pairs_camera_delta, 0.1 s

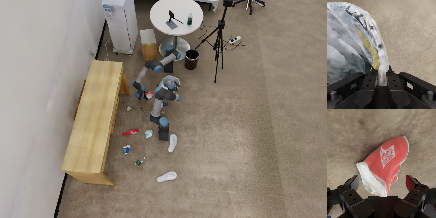R -255 -209 3561, 46 -4 89, -33 -94 13, 85. L 178 -285 3256, 27 4 96, 70 67 -22, 7. Camera 3136, 0 -45 -89

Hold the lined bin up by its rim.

R: position x=-1 y=-1 z=-1 rotation rx=-0.2 ry=-0.2 rz=+0.1 | L: position x=+0 y=+0 z=+0 grip=-6
